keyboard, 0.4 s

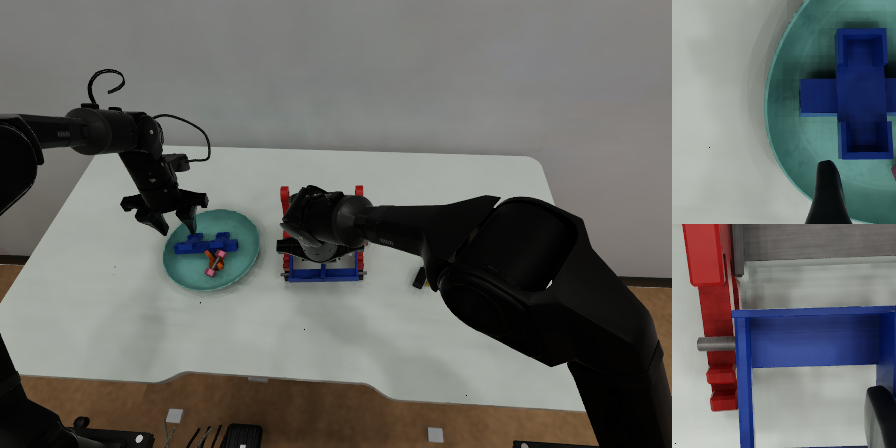R -24 570 332, 5 96 28, 100 -5 0, 8. L -304 562 390, 0 99 -10, 100 0 6, 47. Camera 658, 0 82 58, 100 0 0

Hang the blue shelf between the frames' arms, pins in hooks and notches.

R> f7 w4 q1 x8 L> x1
